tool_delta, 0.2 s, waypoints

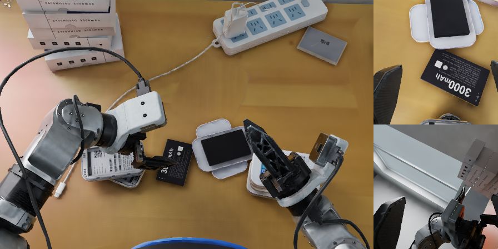R 85 560 256, -59 -40 70, 3 85 52, 72. L -36 677 289, 74 66 13, 20 -2 -98, 72. Camera 739, 0 91 43, 100 0 0

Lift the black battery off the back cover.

R504499498500501501499 L512499510502499498499
